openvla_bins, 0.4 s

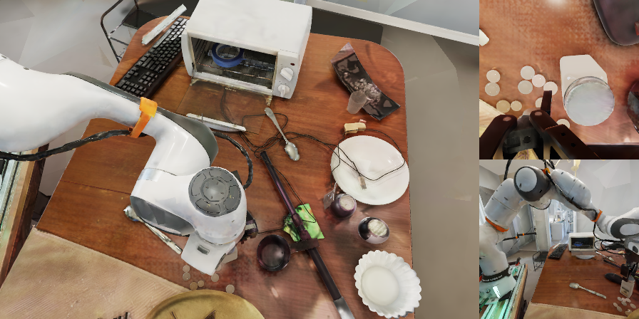R -31 196 716, 0 45 90, 96 -24 12, 69. Camera 836, 0 -45 -89

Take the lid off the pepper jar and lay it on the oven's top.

128 128 128 128 128 128 82
